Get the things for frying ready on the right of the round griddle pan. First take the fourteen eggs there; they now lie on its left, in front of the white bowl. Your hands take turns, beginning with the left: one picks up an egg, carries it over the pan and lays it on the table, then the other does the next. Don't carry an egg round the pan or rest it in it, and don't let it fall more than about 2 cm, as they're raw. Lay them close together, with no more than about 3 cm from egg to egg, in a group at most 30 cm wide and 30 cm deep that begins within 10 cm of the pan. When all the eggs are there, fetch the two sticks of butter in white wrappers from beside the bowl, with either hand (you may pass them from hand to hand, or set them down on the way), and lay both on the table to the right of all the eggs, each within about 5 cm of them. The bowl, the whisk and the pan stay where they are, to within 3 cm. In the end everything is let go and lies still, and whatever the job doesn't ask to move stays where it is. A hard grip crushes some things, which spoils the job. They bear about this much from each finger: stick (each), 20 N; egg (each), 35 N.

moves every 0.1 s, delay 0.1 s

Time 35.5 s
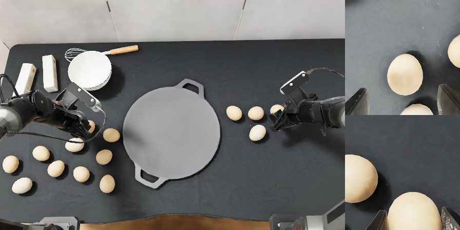C568 R576710338474588539581498559041 L431699327516596521578500438056

R499504498
R499503498
R499503498
R499503498
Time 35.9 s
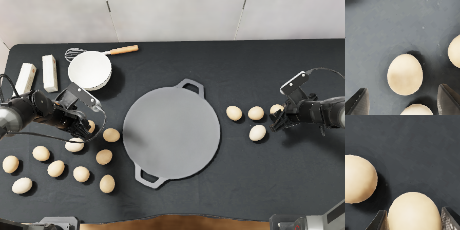C568 R576710338474588539581498559041 L431699327516596521578500438056

R499502499
hold
hold
hold
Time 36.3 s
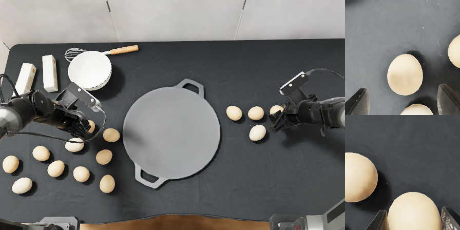C568 R576711338474589538581498559041 L431699327516596521578500438056

hold
hold
hold
hold
